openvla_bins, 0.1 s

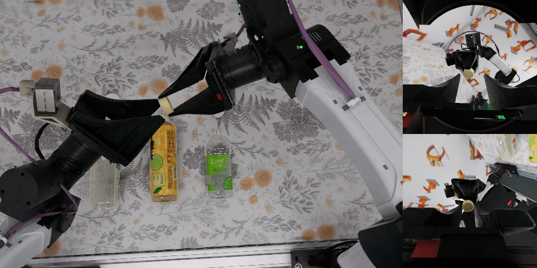R -46 -53 518, -90 29 32, 41 80 44, 29. L -76 -35 502, 71 -68 -19, 18 43 -89, 66. Camera 777, 1 -19 -98

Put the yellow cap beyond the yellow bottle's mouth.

128 128 128 128 128 128 0 130 126 128 129 128 129 179
